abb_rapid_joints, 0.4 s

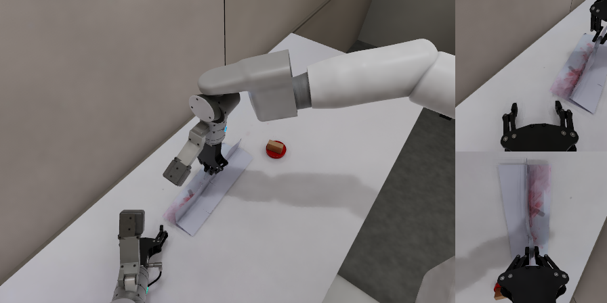R joints 90 -4 -119 -36 33 28 66, 578 2 72, 9 2 -100, 99 11 9, 9. L joints -29 37 29 -64 -18 8 -40, 597 220 40, 64 -59 -50, -71 -70 -9, 72. Camera 257 313 727, 39 -47 -79, -77 -64 0
T_ROB_R: MoveAbsJ [90.2,-3.9,-119.0,-36.1,32.7,27.9,66.1], vmax, fine, tool0;
T_ROB_R: g_MoveTo 9.1;
T_ROB_L: MoveAbsJ [-28.7,36.9,28.7,-63.7,-18.0,7.5,-39.9], vmax, fine, tool0;
T_ROB_L: g_MoveTo 72.4;

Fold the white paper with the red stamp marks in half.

T_ROB_R: MoveAbsJ [90.0,-3.3,-119.0,-37.5,32.7,28.6,64.6], vmax, fine, tool0;
T_ROB_R: g_MoveTo 6.6;
T_ROB_L: MoveAbsJ [-28.7,37.7,28.2,-63.6,-18.5,7.2,-40.6], vmax, fine, tool0;
